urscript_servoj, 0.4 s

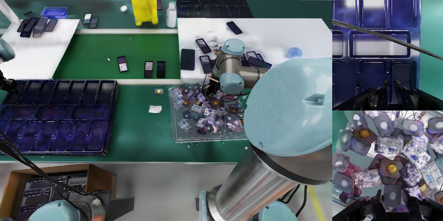R joints 83 -70 114 -134 -89 -34, 543 -238 32, 1 3 -100, -44 90 2, 49. L joints 120 -56 84 -118 -90 30, 530 755 74, 0 0 -100, 1 100 0, 17. Camera 75 2 741, 46 -1 -89, 0 -100 1
servoj([1.4418, -1.2222, 1.9863, -2.3427, -1.5472, -0.5878]) # right
rq_move(111) # right
servoj([2.0903, -0.9759, 1.4626, -2.0511, -1.5746, 0.5197]) # left
rq_move(205) # left

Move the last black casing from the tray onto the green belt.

servoj([2.0979, -0.9715, 1.4567, -2.0511, -1.5713, 0.5275]) # left
